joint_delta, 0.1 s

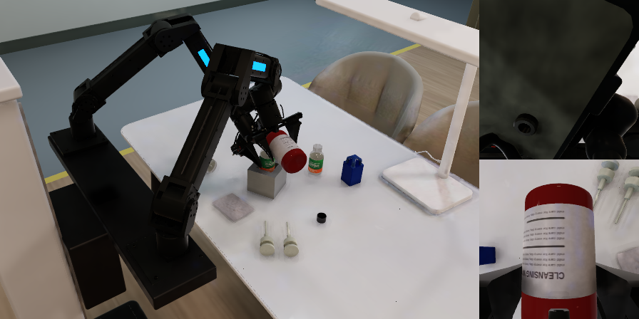R joints 32 147 122 -73 29 -41, 429 -77 170, 13 -45 -89, -95 20 -23, 63. L joints -16 143 83 0 47 -125, 432 -8 105, 9 -78 -62, -99 -11 -1, 57. Camera -269 -857 871, 47 67 -57, 82 -58 0

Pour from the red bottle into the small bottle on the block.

R502513535442525485487 L500500500500500500501
